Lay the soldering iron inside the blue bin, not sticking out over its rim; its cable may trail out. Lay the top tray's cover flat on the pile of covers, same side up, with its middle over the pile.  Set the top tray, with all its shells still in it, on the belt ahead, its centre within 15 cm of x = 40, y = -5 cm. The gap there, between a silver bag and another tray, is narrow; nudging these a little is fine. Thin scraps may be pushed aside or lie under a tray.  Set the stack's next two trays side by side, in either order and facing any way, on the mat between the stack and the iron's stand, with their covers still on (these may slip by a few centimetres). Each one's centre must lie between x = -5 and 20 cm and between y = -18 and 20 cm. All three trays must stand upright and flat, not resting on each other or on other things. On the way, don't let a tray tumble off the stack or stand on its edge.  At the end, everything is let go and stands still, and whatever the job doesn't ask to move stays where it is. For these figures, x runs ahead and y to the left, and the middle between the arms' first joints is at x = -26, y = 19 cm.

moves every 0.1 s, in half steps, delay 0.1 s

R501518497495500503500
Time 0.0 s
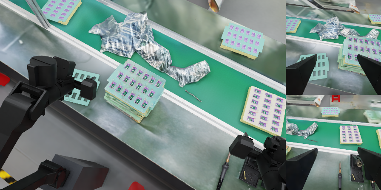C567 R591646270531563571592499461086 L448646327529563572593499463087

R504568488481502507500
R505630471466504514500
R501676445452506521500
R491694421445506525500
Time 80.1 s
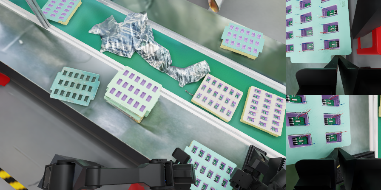C567 R597706246494590542555468577000 L535707247542591504444530423000

R497518480500498507500 L533490482499500491500
R497518480500498507500 L533494482499500491500
R497518480500496507500 L535494480501498490500
R493512485500496507500 L528492487500498493500
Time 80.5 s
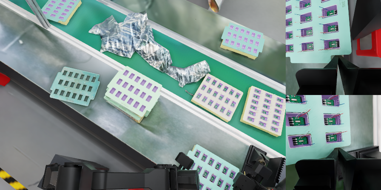C567 R601709242494590542555468577000 L539710243541591504443529423000

R487512494500498507500 L521490496500500493500
R481516500500498507500 L517490501499500491500
R488510503500498504500 L510496501501500494500
R497504502501498502500 L503500501502500499500
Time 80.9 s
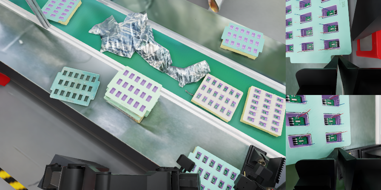C567 R602710241494590543555467577000 L540711241542591504444529423000

R494500501 L503496501
R499500498501500502500 L502496503499500498500
R502500499 L498498504
R504500500502500499500 L497498502500500500500
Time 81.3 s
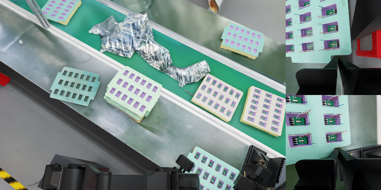C567 R601711240492590543555468577000 L539712242542591505444530423000

R509496499 L494500501
R508498497 L492504503501500502500
R504476495 L488480503
R499452494 L488454503
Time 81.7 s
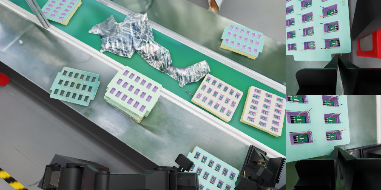C567 R602710240492590543555468577000 L538712242542591504444530423000

R500464496 L494462501
R500488500 L498486501
hold
hold
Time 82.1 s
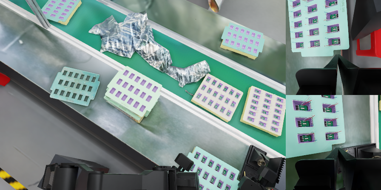C567 R602705239492590543555468577000 L537706242542591504444530423000

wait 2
R481462522500498500500 L482464523500504504500
R462424545502496499500 L459430544501510506500
R446416565506504501500 L446416565503524508500
R439428572507514503500 L438430570504534510500
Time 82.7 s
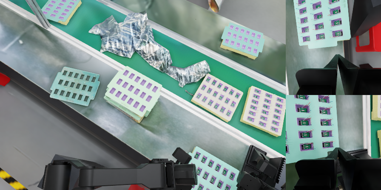C567 R596696245491590544554467578000 L532698248539592503439528426000

R437432577509520506500 L432436573502540511500
R437432577511522510500 L432436573500540507500
R437432577514524515500 L434432572499538503500
R437432577517526515500 L432436573498538501500
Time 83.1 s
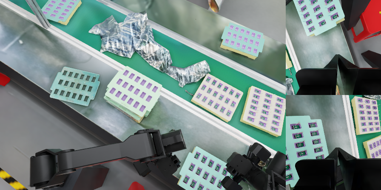C567 R585684259493587549563466570000 L521686261534594495422525442000

R437430577519528519500 L434434572498536497500
R437430577518528522500 L434434572497534495500
R463458547510518515500 L461460543498520497500
R491486515503506505500 L487486513499506498500
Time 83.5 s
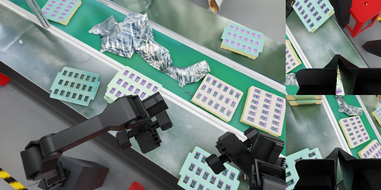C567 R571670275492579561581469551000 L507671277533593484410526465000

R502502499
hold
hold
hold
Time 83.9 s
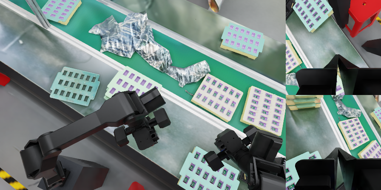C567 R571669276492579561581469550000 L506671278533593483410526465000

hold
L497502511
L486510542500492500500
L468520584501480497500
L447532618501472497500
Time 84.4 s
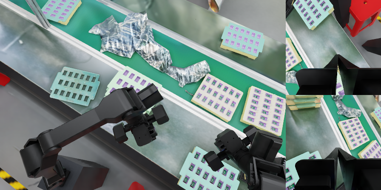C567 R571669276492579561581469550000 L504672283534593484411526462000

L426540638501466497500
L402544644499464498500
L382546643499462498500
L371546626501462497500
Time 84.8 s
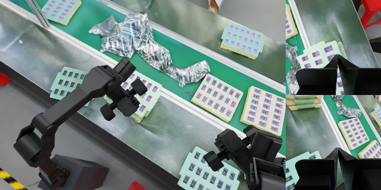C567 R571669276492579561581469550000 L488680310539592493424528442000

L370542605502464496500
L381538582501470497500
L404526558501476497500
L442516532501486497500
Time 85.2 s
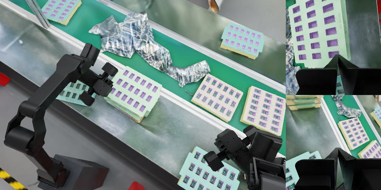C567 R571669276492579561581469550000 L463688331541591503440530426000

L477508512
L496502500
hold
hold
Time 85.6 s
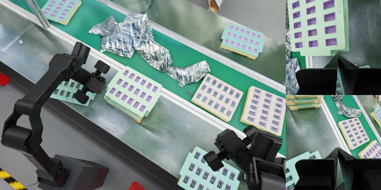C567 R571669276492579561581469550000 L458689333542591505443530423000

hold
R498500508
R489498531500494500500
R474496564500488500500
R459498592501482502500
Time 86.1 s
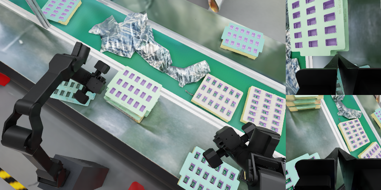C567 R569669280490579561580470552000 L458689333542591505443530423000

R442506614501478502500
R423518626501476502500
R406532629501474502500
R393546626501474502500
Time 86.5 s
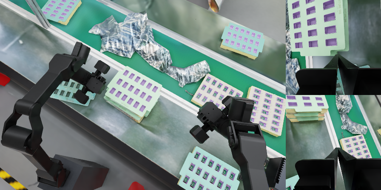C567 R556672303480579559571470564000 L458689333542591505443530423000

R388554611501474502500
R386556593501476502500
R397556574501480502500
R421546552501486502500
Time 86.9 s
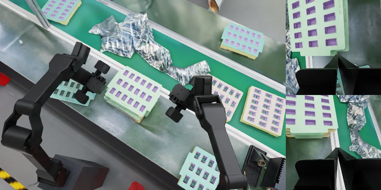C567 R534683324470578554559471575000 L458689333542591505443530423000

R451528531501492502500
R481512512
hold
hold
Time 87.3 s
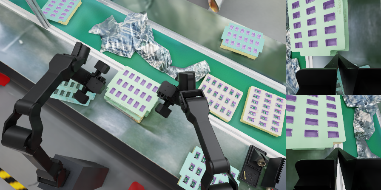C567 R525689329466578553555471578000 L458689333542591505443530423000

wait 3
R498510504 L502512503
R496520509 L506520506
R493528511 L509526506
R494528513 L506526506
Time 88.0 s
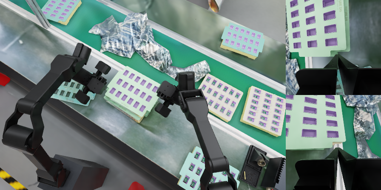C567 R525691330466578553556471578000 L458692334542591505443531424000

R492524514 L506526506
R492524514 L506526506
R494516509 L505516504
R494506506 L506506499
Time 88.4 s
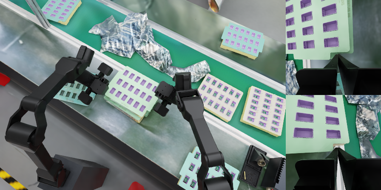C567 R523696332466578553555471578000 L460696335542590505443531424000

R492500505 L508502495
R488500503 L508500495
R486500500500498500500 L508500497
R480498498501496502500 L512498497499502498500
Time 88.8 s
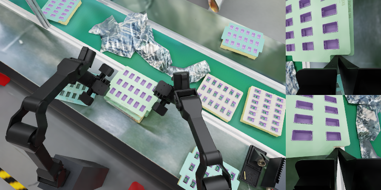C567 R523697333467578553556471578000 L461697334541591505443530423000

R477498498499494503500 L514496496
R475498497499494503500 L514496496501504497500
R473492498502494503500 L515494498502504496500
R471492495502492503500 L514494496501504494500
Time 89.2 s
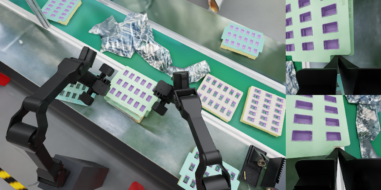C567 R523697333467578553556471578000 L461697334540591505443530423000

R469490496502492503500 L516494495501504494500
R468488494502492503500 L517492497501504494500
R465488493503492505500 L518490498501504494500
R465488493501492506500 L520490497501504494500
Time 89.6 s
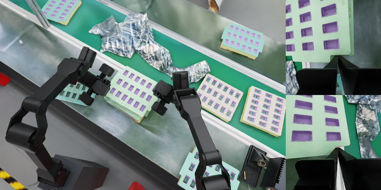C567 R522696334468578553556470577000 L461697334541591506443530423000

R464488495501492506500 L518490496501504494500
R466472495503492505500 L518476496500504496500
R467462492500492504500 L516462495500504496500
R467468492500492504500 L517468497501504494500
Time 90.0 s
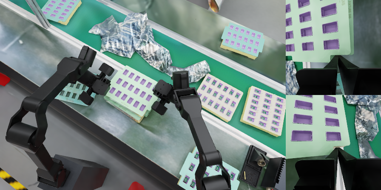C567 R522694334468578553556470577000 L460695334540591505443529423000

R468482494502492503500 L516486495501504494500
R468492494502492503500 L518494496501504494500
R467494492500492504500 L517492497501504494500
R468492494501492506500 L517492497501504494500
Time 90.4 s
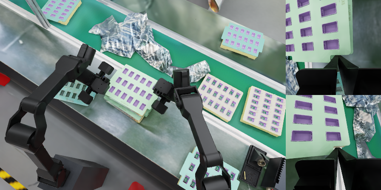C567 R522692334468578554556470577000 L460693334540591506443530423000

R468494494501492506500 L517492497501504494500
R468494494500492504500 L517492497501504494500
R467492492500492504500 L517492497501504494500
R468492494502492503500 L517492497501504494500
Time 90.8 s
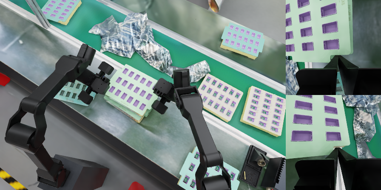C567 R522692334468578554556470577000 L460693334540591506443530423000

R468492494500492504500 L517492497501504494500
R473492484500492504500 L522494486500504496500
R480492472499494503500 L526494474500504496500
R480496468499494503500 L529492470501506494500
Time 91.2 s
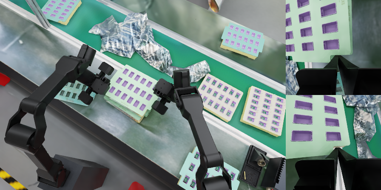C567 R523692332468579553556470577000 L461693333540592505443529423000

R480496468499494503500 L529494470501504494500
R483494468501494502500 L528492473501504494500
R481494469501494502500 L528494473501504494500
R481494469499494503500 L526494474501504494500
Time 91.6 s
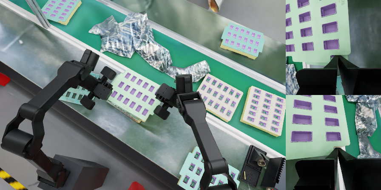C567 R525692327470580553557470577000 L463693328540592505443529424000

R483494468498494501500 L527494471501506494500
R484492470498494501500 L528492473500504493500
R482494471500494500500 L528492473500504493500
R484494470 L528492473501504494500
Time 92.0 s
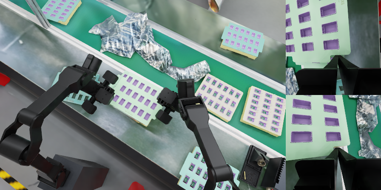C567 R528692322473581552557470576000 L466693323540591505442530424000

R484496470498494501500 L525492472501504494500
R485494472 L525492472501504494500
R484494470498496501500 L527492471501504494500
R484494470 L526492474501504494500
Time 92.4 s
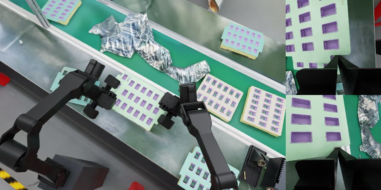C567 R530692317475582551557470576000 L468693318540591505442530424000

R485496472500496500500 L526492474501504494500
R485496469498496501500 L525492472500504493500
R486494471498496501500 L525492472501504494500
R485494472498494501500 L525492472501504494500
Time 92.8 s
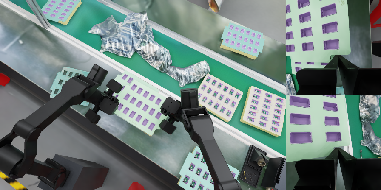C567 R532693312479584550558469576000 L470693313540591505442530424000

R486496471498496501500 L528492473501504494500
R487496472498496501500 L526492474500504493500
R485494472498496501500 L526492474500504493500
R487494472 L525492472501504494500
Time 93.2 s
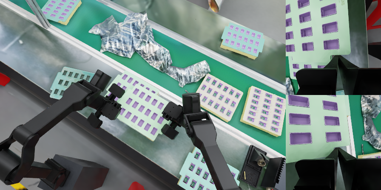C567 R535693306482585549558469575000 L473694308540591505441530425000

R486496471498496501500 L525492475501504494500
R487496472 L526492474501504494500
R487494472500496500500 L525490472501504494500
R487496472500496500500 L525490472501504494500
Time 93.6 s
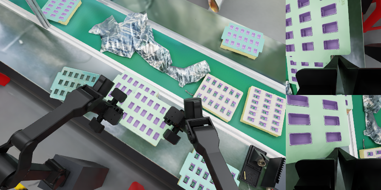C567 R537693301485586548559468575000 L475694303540591505441530425000

R487496472498496501500 L526490474500504493500
R489498471498496501500 L525492472500504493500
R489496474498496501500 L526490474501504494500
R489494474 L526490474501504494500
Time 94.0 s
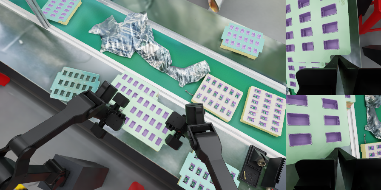C567 R539693296489588547559468574000 L477694298541591504441530425000

R490496473499496503500 L526490474500504493500
R487498472498496501500 L525492472500504493500
R489496474 L523490473501504494500
R490494473499496503500 L525490472501504494500
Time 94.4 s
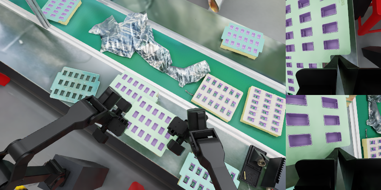C567 R542693290492588546559467574000 L480694293541591504440530426000

R490496473499496503500 L526488474502504492500
R490496476499496503500 L526490474500504493500
R490498473498494501500 L526490474500504493500
R490496473 L525490475501502494500
